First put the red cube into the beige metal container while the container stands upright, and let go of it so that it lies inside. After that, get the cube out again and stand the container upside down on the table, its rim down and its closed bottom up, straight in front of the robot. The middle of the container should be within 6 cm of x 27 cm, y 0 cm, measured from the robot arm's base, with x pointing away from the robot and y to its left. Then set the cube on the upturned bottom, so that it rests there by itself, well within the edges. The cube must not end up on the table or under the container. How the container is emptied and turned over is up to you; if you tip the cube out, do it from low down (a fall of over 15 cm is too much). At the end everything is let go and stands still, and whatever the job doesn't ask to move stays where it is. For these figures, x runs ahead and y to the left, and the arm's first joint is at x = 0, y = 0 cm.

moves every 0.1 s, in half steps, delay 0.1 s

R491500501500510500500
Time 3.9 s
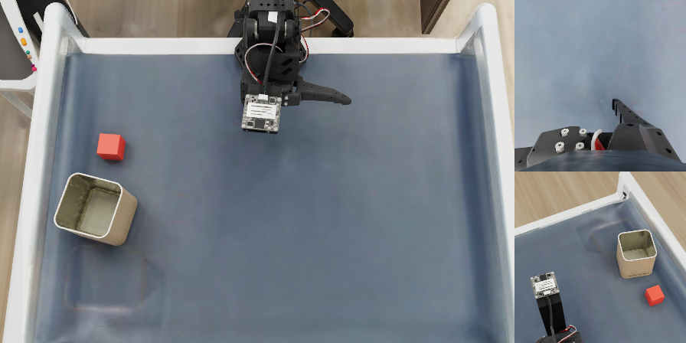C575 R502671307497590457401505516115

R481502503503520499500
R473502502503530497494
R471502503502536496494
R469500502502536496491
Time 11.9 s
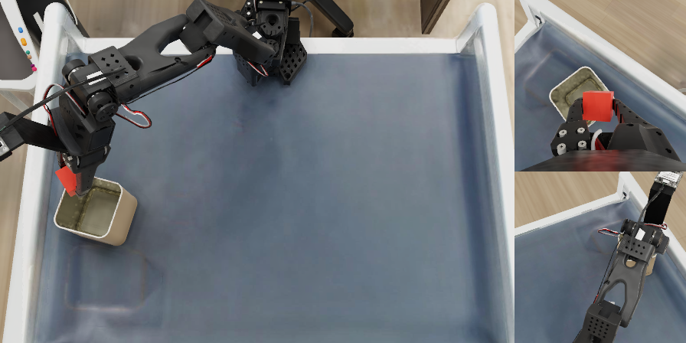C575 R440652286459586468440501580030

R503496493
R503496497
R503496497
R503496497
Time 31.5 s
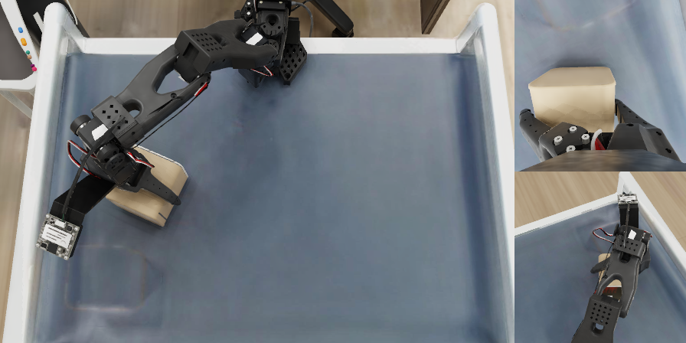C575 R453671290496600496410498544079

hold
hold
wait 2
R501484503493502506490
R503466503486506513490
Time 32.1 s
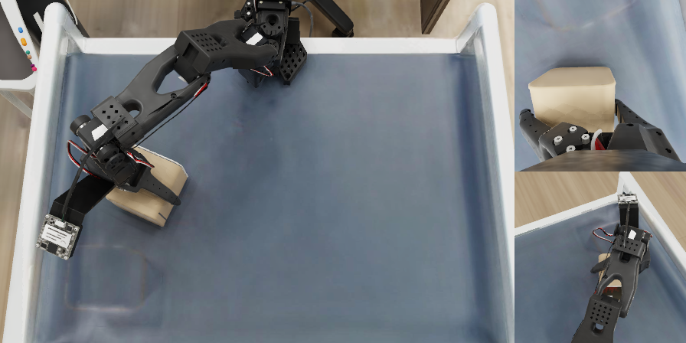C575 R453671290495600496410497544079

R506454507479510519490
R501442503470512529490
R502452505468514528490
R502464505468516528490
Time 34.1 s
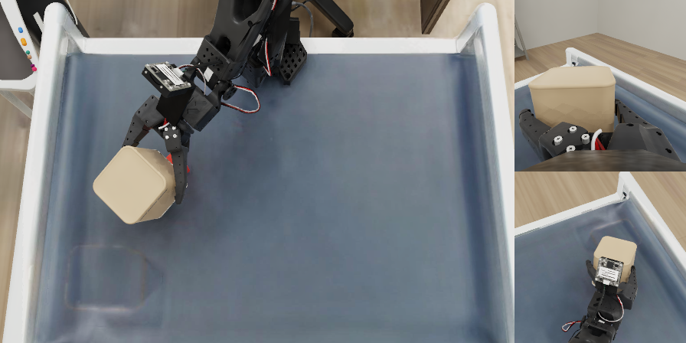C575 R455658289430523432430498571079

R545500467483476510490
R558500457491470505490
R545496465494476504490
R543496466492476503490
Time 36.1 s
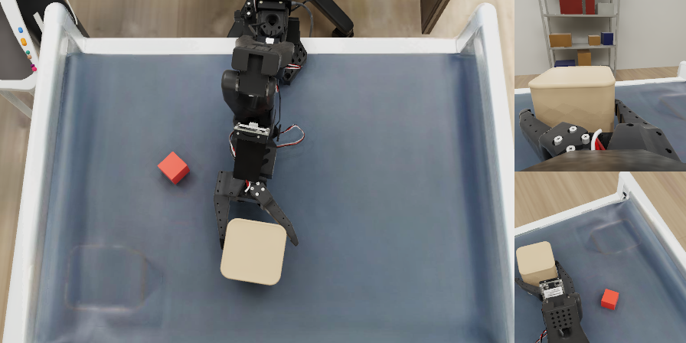C575 R489667266481506402402500519079

R503508497
R503508499
R502508501501500498521
R502506501503500499521
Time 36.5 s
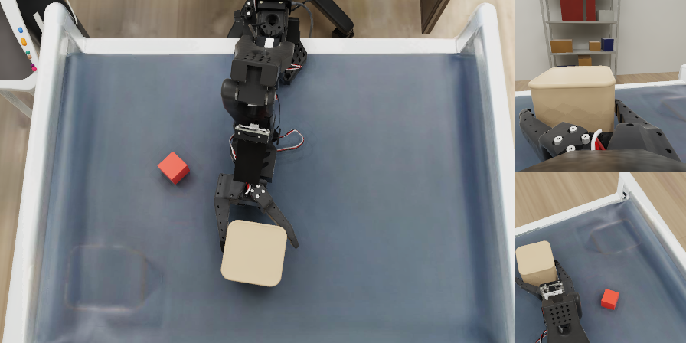C575 R489668265481502402402500519079

R502502501503500499519
R503496499498500499506
hold
hold
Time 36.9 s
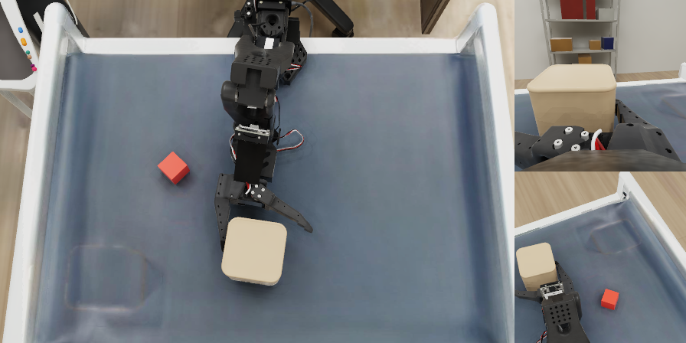C575 R489669265481503402402500519099

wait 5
R493496510510504498500
R488492523519506495500
R492480534527506494500
R495474541533506495500
R494470543533506495492
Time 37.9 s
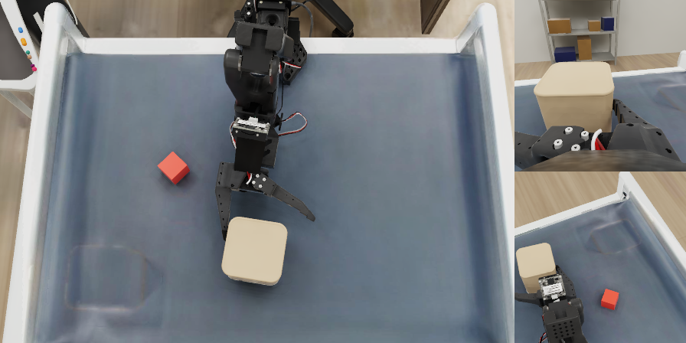C575 R490667269481516403402501519099

R494470545534508493492
R489472552534510493489
R484476558534514493493
R475484563534520491489
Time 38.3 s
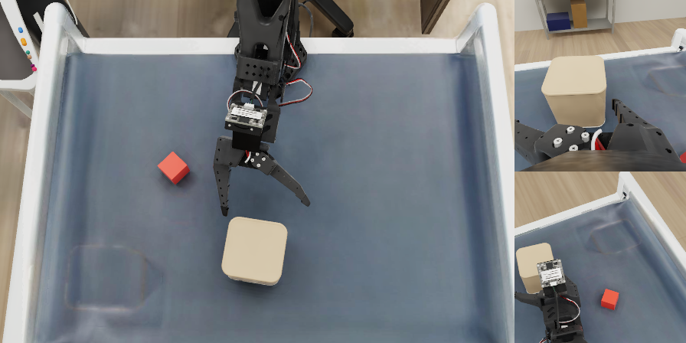C575 R490663277480542412403500523089

R469490563532524492492
R467494557525526491488
R468494549521528492492
R470498546521528492489
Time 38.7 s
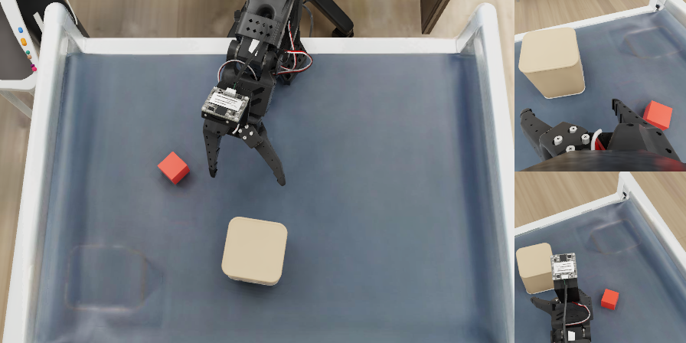C575 R486663288473562426406500535078

R470498546521528492493
R471498546520530489490
R475498544517528490493
R483498525509518495495
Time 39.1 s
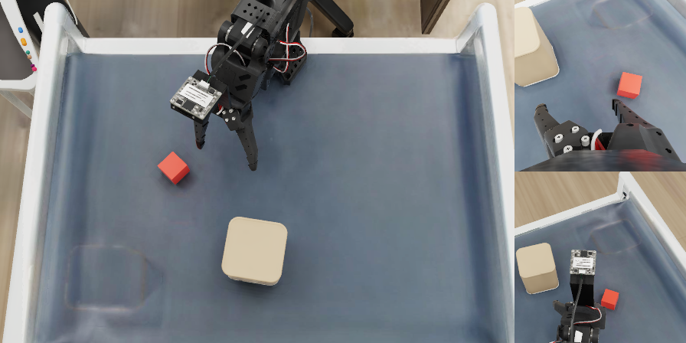C575 R481664298467576444414500551067

R484498522509518495493
R484500526510520491494
R484500528510520491500
R488502519509514495500
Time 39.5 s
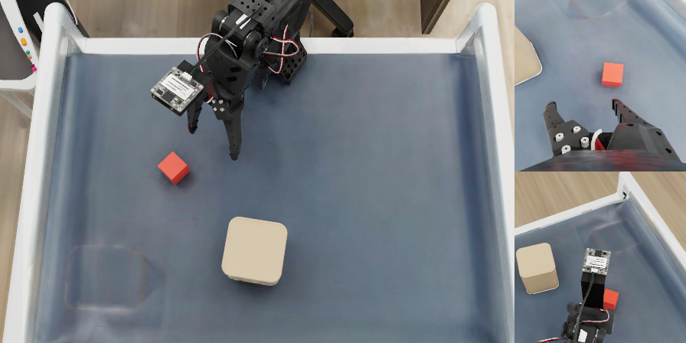C575 R478663303464581453421500561058

R489502515506512496494
R491502516507512494494
R492502518508514492500
R490502518508514492500
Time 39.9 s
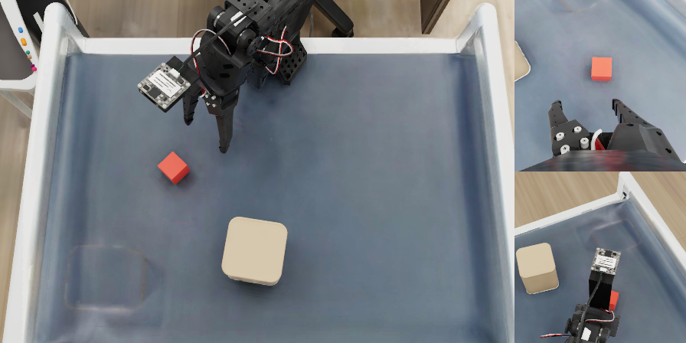C575 R476664306463584461427500568053

R490502518507514494500
R494502515506510496500
R496502509503506497500
R498502506
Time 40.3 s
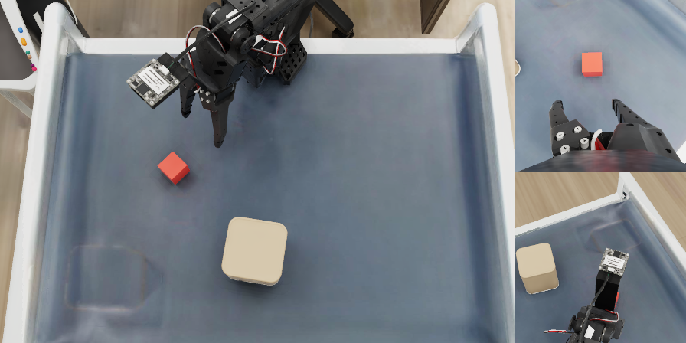C575 R475664309464587465431500572052

R496500505
R496500505
R498502506
hold
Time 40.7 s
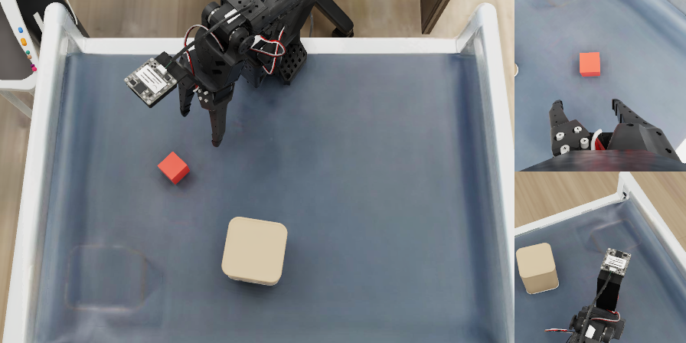C575 R475664309464587466432500574052

hold
hold
hold
R484506482506502492500
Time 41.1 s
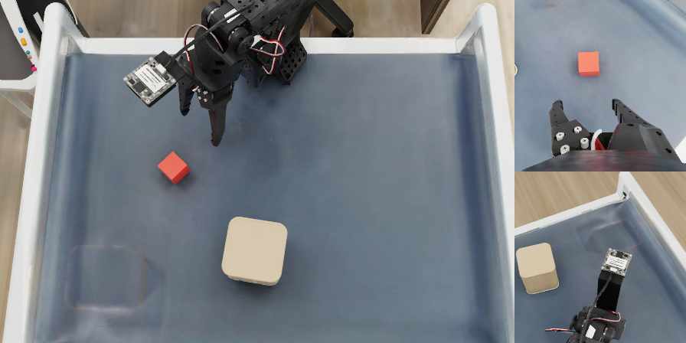C575 R475664309464587467433500574052

R467510464512502483500
R464520456514502482500
R471526461511502485500
R477524466507500488500
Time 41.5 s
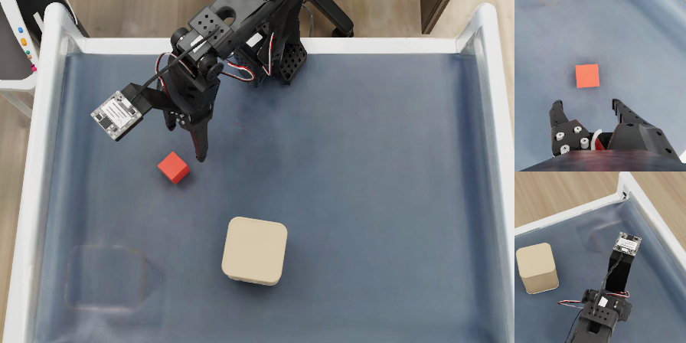C575 R469667304474593476434501575052

R484516476505500493500
R492518483
R497520488
R498520488500496500500
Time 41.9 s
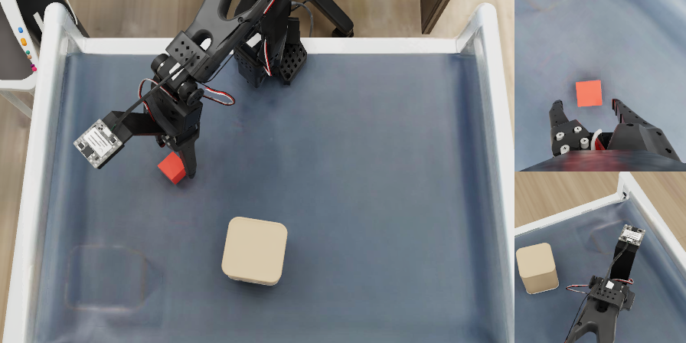C575 R466671300477595479435501576052

R501518492
R501516492
R499516491
R501516494
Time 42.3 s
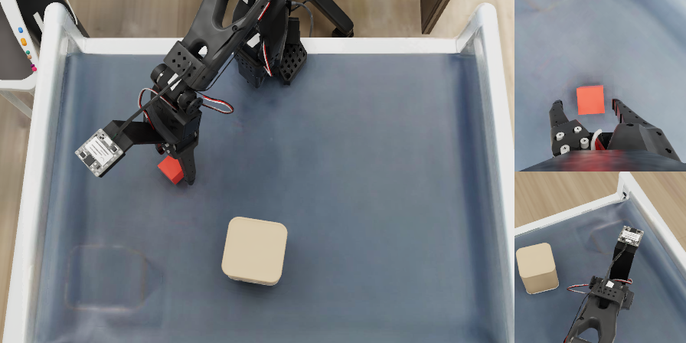C575 R465674299477595478434501575052

R502514494
R502508496500498500460
R502504496500498500460
R502502496500498500460
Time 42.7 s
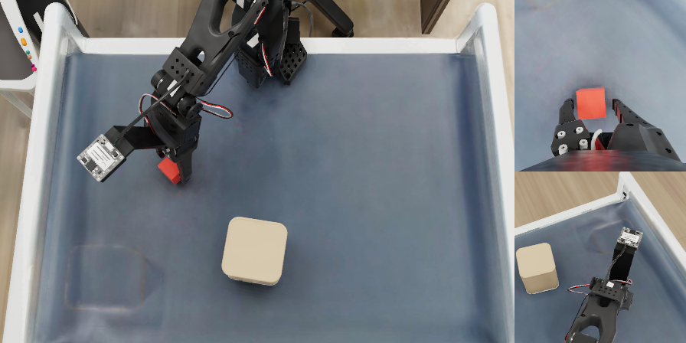C575 R465676298478595478434501575034

R502502496500498500473
R502502496500498500473
R501502498500500500473
hold
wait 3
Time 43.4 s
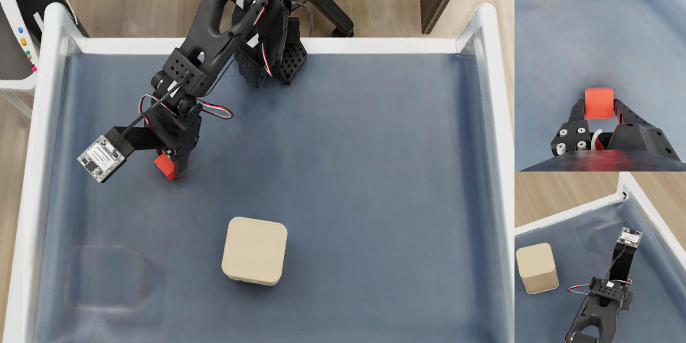C575 R465676298478595478433501575027

hold
R506474496500496500490
R510446491500492500490
R514416482497488503490
R513396475493486506490
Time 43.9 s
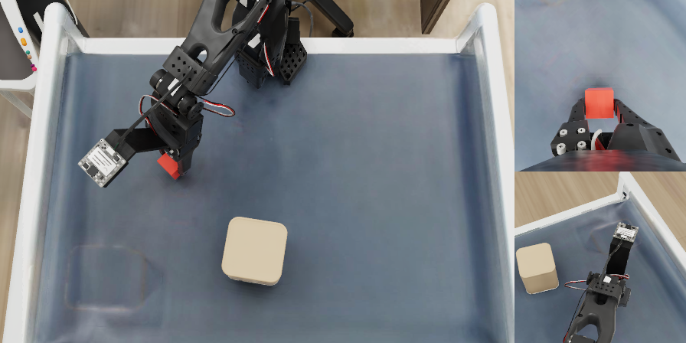C575 R467671297481596480430501572027

R526408465493478506490
R538426457493470506490
R547454452494466504490
R547474451495466502490
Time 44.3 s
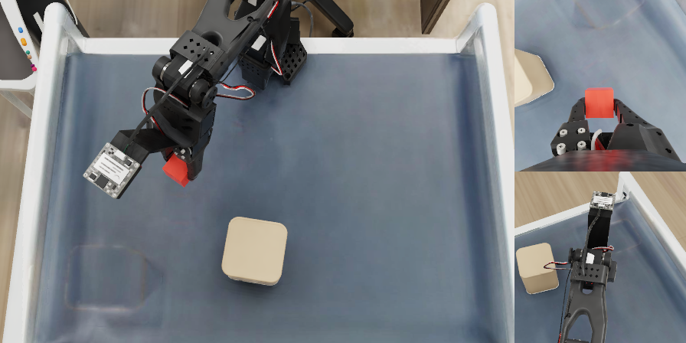C575 R474655289482594473419501558027

R550488454497468501490
R544490458497472501490
R535492469497478501490
R528492475497484501490
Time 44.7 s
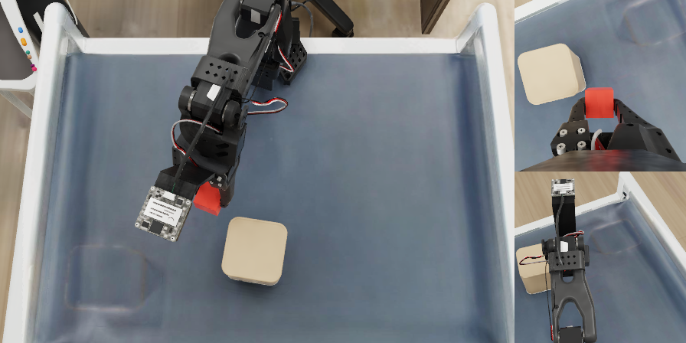C575 R483653279488594468408502539027

R522492479497488501490
R518492484497490501490
R514492488497492501490
R511492490500494500490
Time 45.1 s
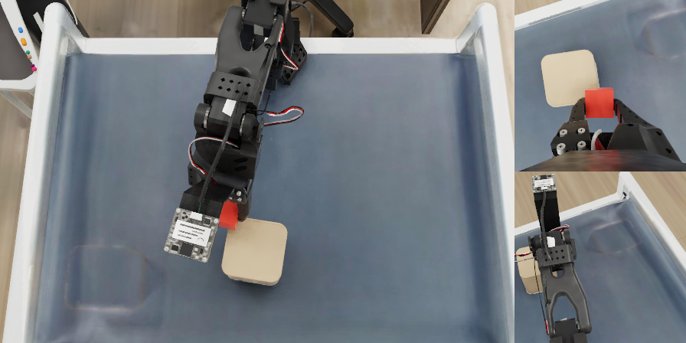C575 R488652275491593465405502530027

R510496491500494500490
R508494492
R508494492497496501490
R508494491497494501490
